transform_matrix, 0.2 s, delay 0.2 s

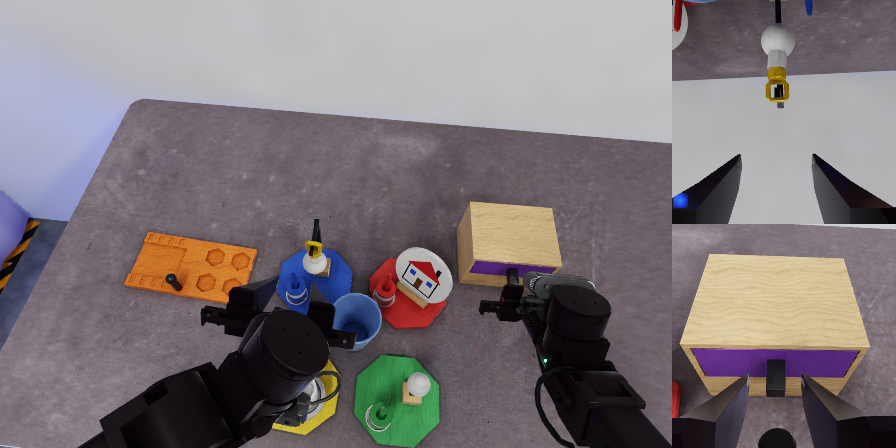R 464 -270 124, 83 2 -55, 3 -100 0, 35. L 352 78 281, 84 -4 -53, 6 100 2, 45. Camera 152 -4 782, 51 7 -86, 12 -99 -1
right matrix: 0.554 0.026 0.832 0.464 0.015 -1.000 0.021 -0.270 0.832 0.000 -0.554 0.124; gripper: 0.035
left matrix: -0.532 0.061 0.844 0.352 0.050 0.998 -0.040 0.078 -0.845 0.021 -0.534 0.281; gripper: 0.045

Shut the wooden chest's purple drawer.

right matrix: 0.569 0.020 0.822 0.445 0.015 -1.000 0.013 -0.271 0.822 0.005 -0.570 0.136; gripper: 0.034
left matrix: -0.532 0.060 0.844 0.351 0.048 0.998 -0.041 0.078 -0.845 0.019 -0.534 0.282
